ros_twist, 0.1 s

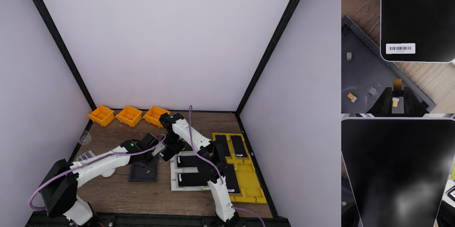R 352 -62 102, -1 -1 -100, -72 -70 2, 76. L 281 38 106, 30 -29 -91, -70 -72 0, 11. Camera -83 -48 859, 69 0 -73, 2 -100 1

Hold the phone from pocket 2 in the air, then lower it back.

right_twist: {linear: {x: 0.005, y: 0.002, z: 0.002}, angular: {x: 0.00, y: 0.00, z: 0.00}}
right_gripper: {position: 0.035}
left_twist: {linear: {x: 0.004, y: 0.005, z: -0.005}, angular: {x: 0.00, y: 0.00, z: 0.00}}
left_gripper: {position: 0.007}
